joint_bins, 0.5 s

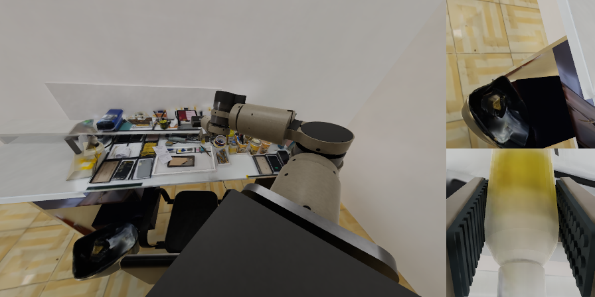R joints -5 89 26 35 -102 -31 -6, 656 -663 80, 50 -31 -81, 53 85 0, 28. L joints -26 34 -28 -117 106 -98 81, 470 455 412, 80 0 -60, 42 -72 55, 76. Base. Head -54 43. Camera 98 -44 713, 40 -65 -65, -81 -58 9

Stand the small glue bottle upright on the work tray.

159 179 174 223 164 164 59 51 128 128 128 128 128 128 128 255 128 128 128 128 128
